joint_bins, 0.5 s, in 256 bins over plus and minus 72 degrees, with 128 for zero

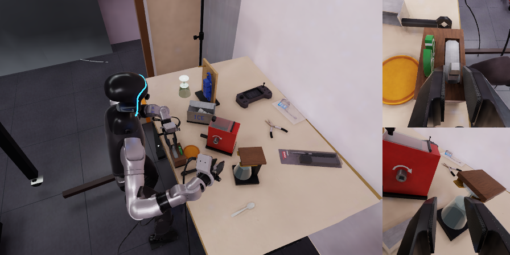R joints 8 -59 -30 -17 42 11 40, 296 -236 191, 83 53 -19, 56 -76 34, 30. L joints -25 30 -26 -42 -1 55 -63, 171 -24 73, -3 -83 -56, -100 2 2, 19. Camera 29 -636 965, 23 60 -77, 93 -36 0

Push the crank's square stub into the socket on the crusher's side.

128 128 128 128 128 128 128 95 127 127 128 128 129 130 128 0
